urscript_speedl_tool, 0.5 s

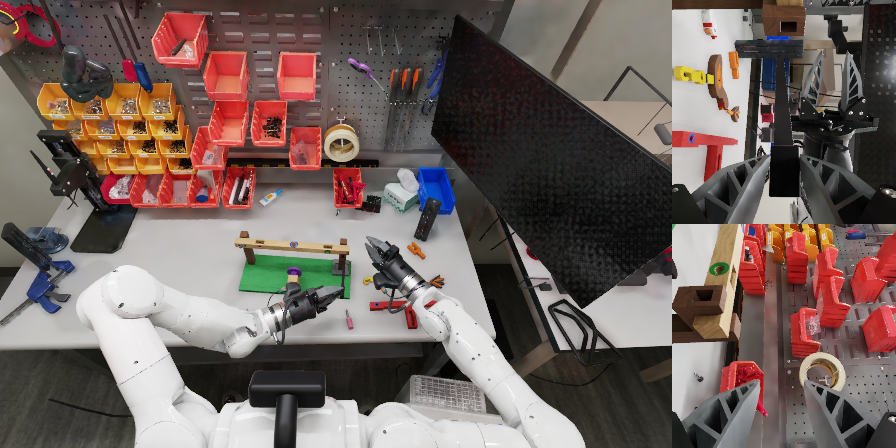R 129 826 591, -62 0 79, 3 -100 2, 31. L 40 885 455, 90 3 44, 2 -100 1, 20. Camera 1046, 3 78 62, 100 -3 0

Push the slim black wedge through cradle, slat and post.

speedl(in_tool([0.000, 0.000, 0.000, 0.00, 0.00, 0.00]), a=5) # right
rq_move(155) # right
speedl(in_tool([0.025, 0.008, 0.005, -0.04, 0.01, -0.03]), a=5) # left
rq_move(255) # left
